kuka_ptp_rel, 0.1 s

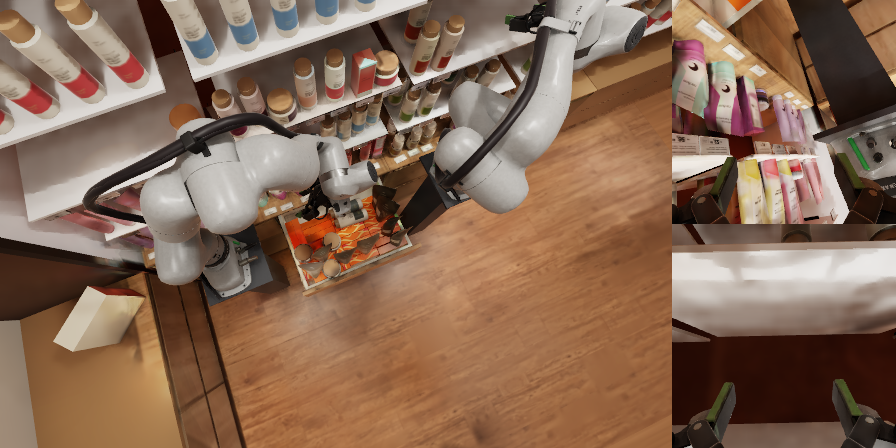R joints -55 -75 -17 -173 41 122 102, 246 -680 393, 85 0 -53, -1 100 -1, 91. L joints -101 25 12 -128 8 107 31, 57 146 47, 20 71 -68, -87 45 22, 90. Camera -318 148 1120, 23 -9 -97, -38 -92 -1

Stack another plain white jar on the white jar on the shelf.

L: PTP_REL {A1 0.81, A2 1.34, A3 -0.21, A4 0.53, A5 -2.60, A6 0.01, A7 -1.61}
L: GRIP(90.8)
